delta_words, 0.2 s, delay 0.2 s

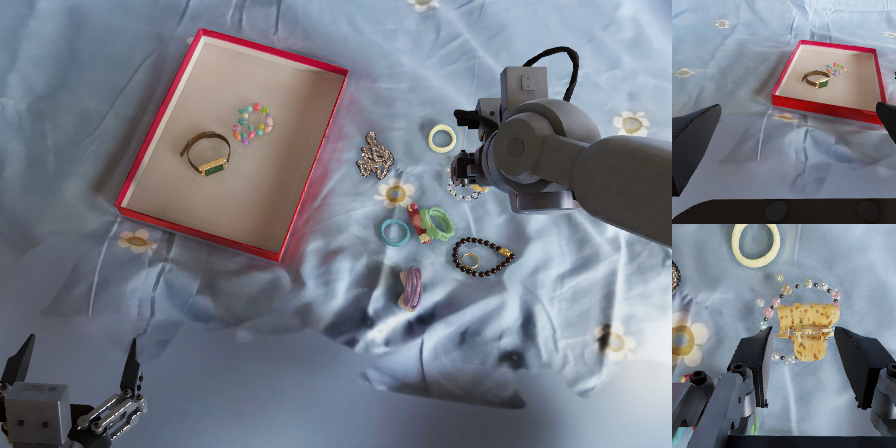R 178 962 563, -6 90 42, 100 5 4, 42. L -243 806 291, 4 26 96, 100 1 -5, 98. Camera 997, 0 89 46, 100 0 0

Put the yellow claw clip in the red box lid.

R right 3 tipaway 0 close 42
